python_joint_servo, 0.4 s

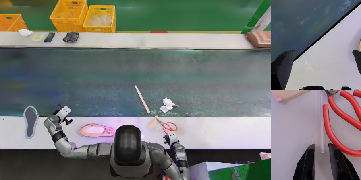R joints 45 -44 -19 -26 35 21 26, 143 -260 11, 66 25 -71, 34 -94 -2, 18. L joints 0 89 24 38 -18 5 -75, 244 432 156, 56 -10 -82, -60 -73 -33, 81. Camera -145 -22 1052, 56 -1 -83, 0 -100 1
right.servo_j([0.782, -0.762, -0.337, -0.456, 0.603, 0.365, 0.462])
right.gripper.move(0.018)
left.servo_j([-0.006, 1.555, 0.413, 0.669, -0.317, 0.082, -1.309])
left.gripper.move(0.081)

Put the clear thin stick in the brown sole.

right.servo_j([0.774, -0.756, -0.325, -0.452, 0.593, 0.361, 0.460])
right.gripper.move(0.000)
